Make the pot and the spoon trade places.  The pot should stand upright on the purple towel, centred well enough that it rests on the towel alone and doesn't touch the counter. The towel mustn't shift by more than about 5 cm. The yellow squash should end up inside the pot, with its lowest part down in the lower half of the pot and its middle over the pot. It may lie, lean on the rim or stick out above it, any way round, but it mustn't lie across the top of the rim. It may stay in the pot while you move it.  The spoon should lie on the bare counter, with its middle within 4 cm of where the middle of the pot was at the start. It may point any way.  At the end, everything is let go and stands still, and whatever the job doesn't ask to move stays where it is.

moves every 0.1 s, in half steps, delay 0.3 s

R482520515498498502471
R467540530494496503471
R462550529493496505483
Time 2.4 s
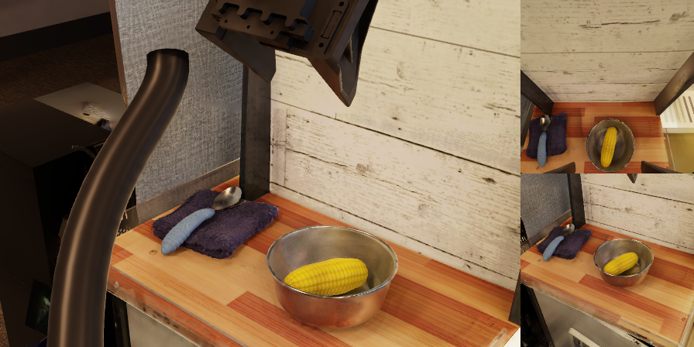C527 R507546379547567558577502436073

R458576526486496511505
R456590526480498512500
R451598533478496512500
R449604533476496514500
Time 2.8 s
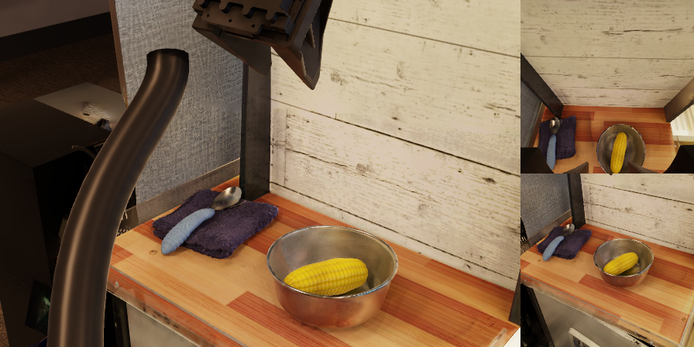C527 R503546384545565561580502439044

R450604529476496514500
R452600529476496512500
R450602527476494512500
R448602527476494512500
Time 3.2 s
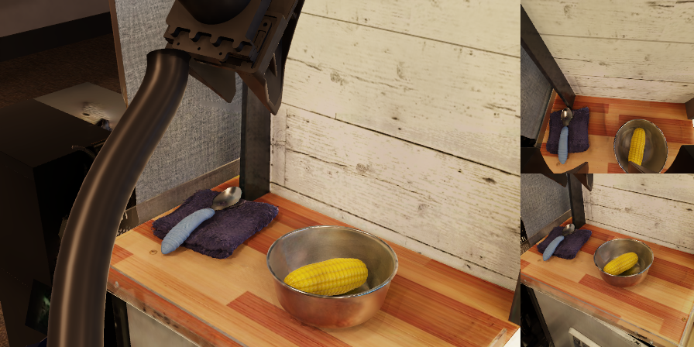C527 R495555392540570560583501444044

R448602525476494512500
R449598523477496510500
R453592520479498510500
R460582515483498507500
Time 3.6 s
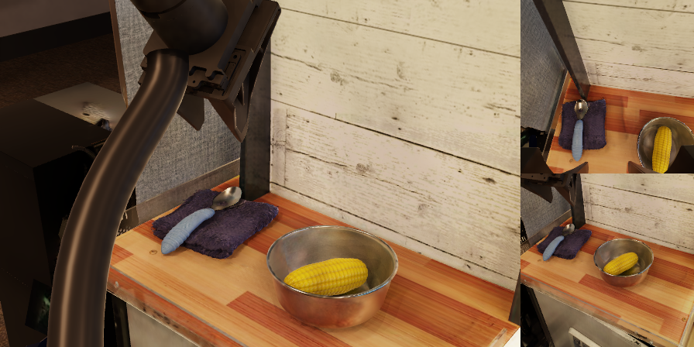C527 R488565399533576556586501448044

R467574510485500507500
R480558499487502504500
R481556495486502502500
R481552495488502502500
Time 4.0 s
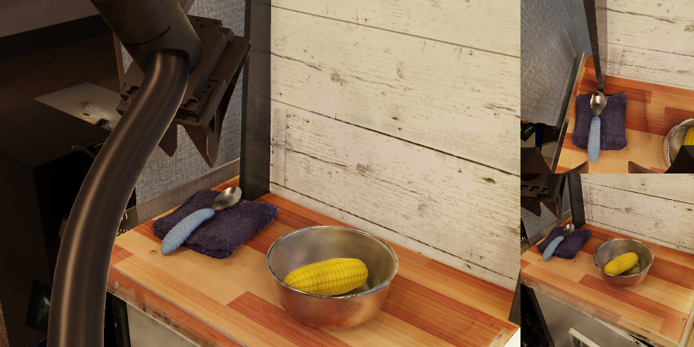C527 R481574406528580554587501452044

R481554495488502502500
R483554493486502502500
R484556491486502502500
R484554491486502502500
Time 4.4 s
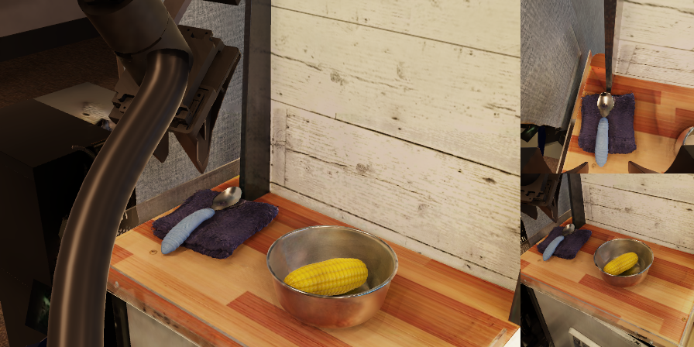C527 R478576408528580553588502452044

R485552493488502502500
R486552490488502502500
R488548488488500502500
R491546481486500502500
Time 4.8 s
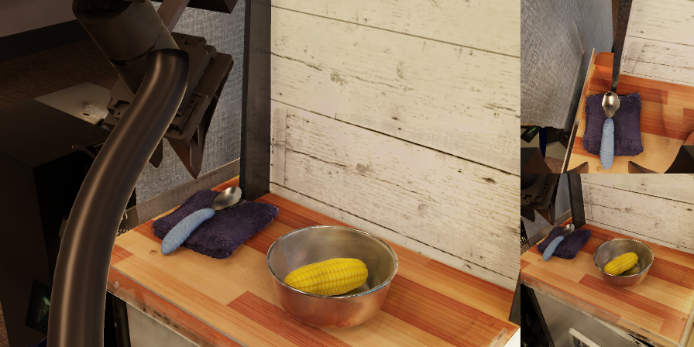C527 R477579410528580553587502452044

R492544479486500502500
R493544481486502502500
R493544481486500502500
R493542481486500502500
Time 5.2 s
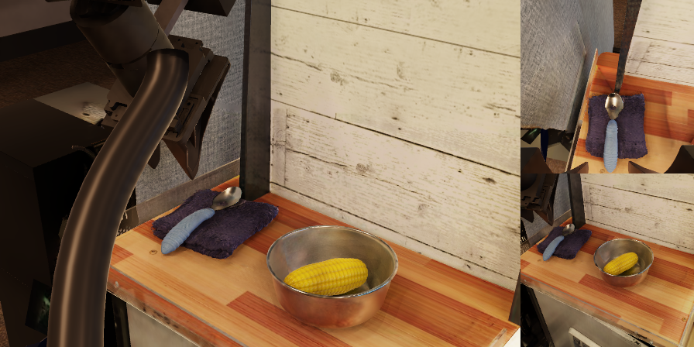C527 R476580411528580553587502451044

R493536481488500502500
R496524487492500501500
R497512492
R499504496
hold
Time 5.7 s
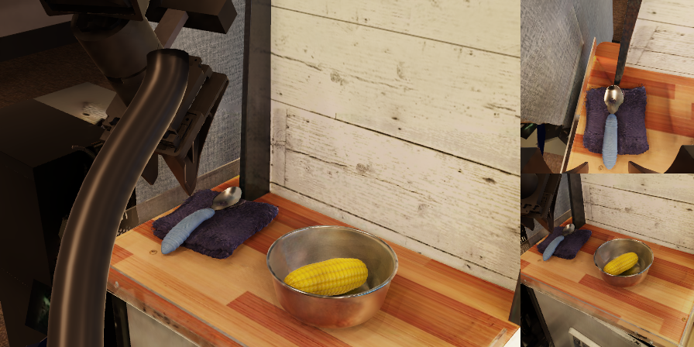C527 R475584409527583549587500451044

hold
R510522510504504497500
R516536520507508495500
R518542521507508495500
R518538513505508495500
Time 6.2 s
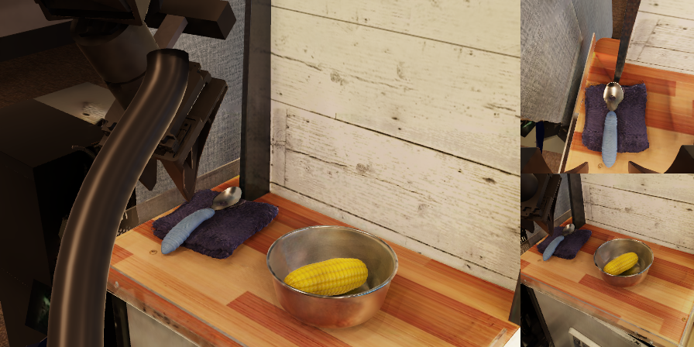C527 R475585409527583549587500451044

R517528515505506495500
R517522515505506495500
R517518513506506497500
R514514510504504497500
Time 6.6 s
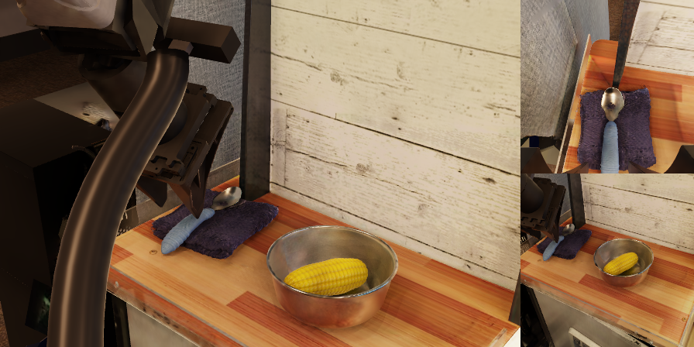C527 R477591412531581551586500449044

R514512510
R514512512
R514512512
R512510512
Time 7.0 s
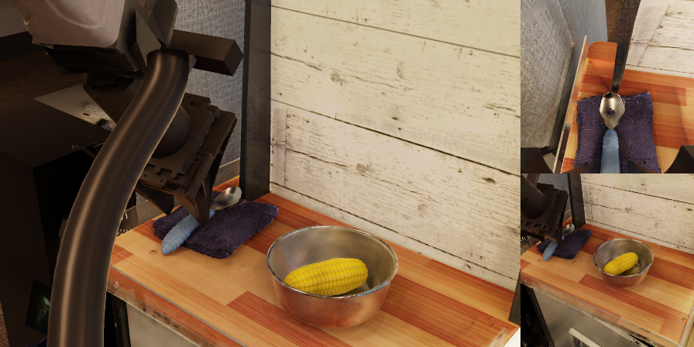C527 R478595414533579552585499447044

R512504510
R512498508
R511498506
R511498506
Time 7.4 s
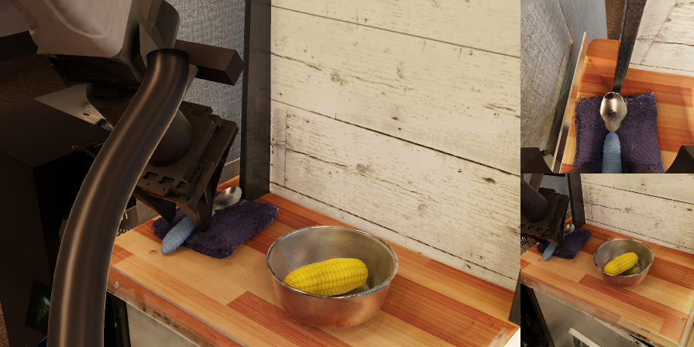C527 R478598415533579552585499447044

R511498506
R511498506
R509498505
R507498505
R505498503
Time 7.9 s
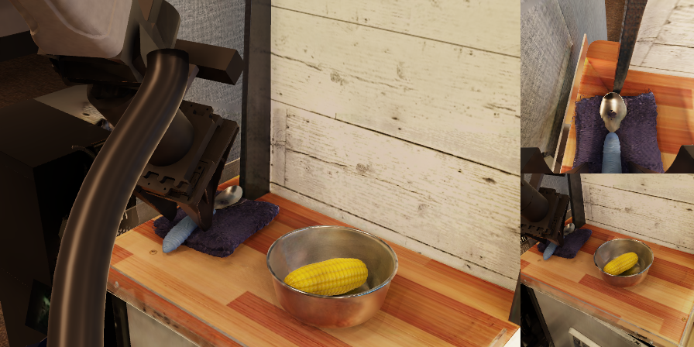C527 R479598415533579552585499447044

R503498504
R503498504
R503498504
R501498504
R501496504
R501498504
R501496504
hold
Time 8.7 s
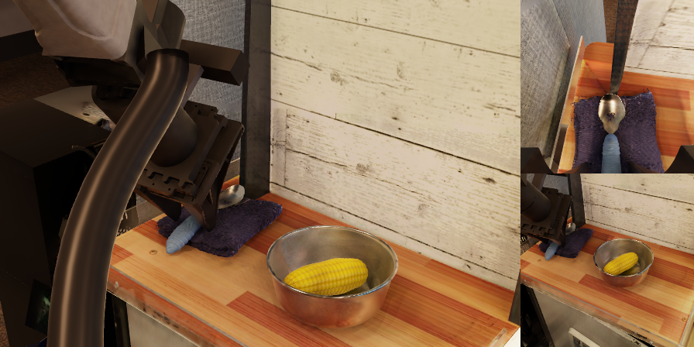C527 R480598415534578552584499446044

R498498502
R498496502
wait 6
R500498500502500500460
R500498500500500500460
R498500500500500500471
R498498500500500500483
R498498500500500500483
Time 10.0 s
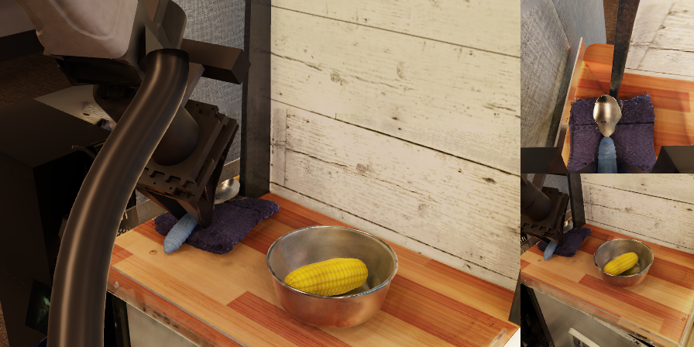C527 R480598416534578552584499446029

R498500500500500500483
R497466509508500499490
R494434515516500497490
R489422506516500497490
R486410498514502498490
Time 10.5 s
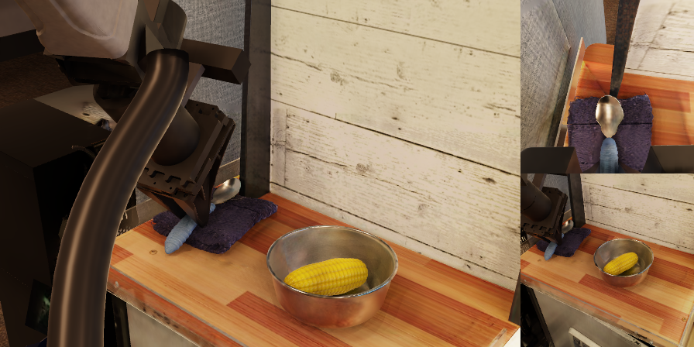C527 R480598416534578552584499446017

R483428497512502498490
R486454498510502498490
R489476494506502499490
R490486488502504500490
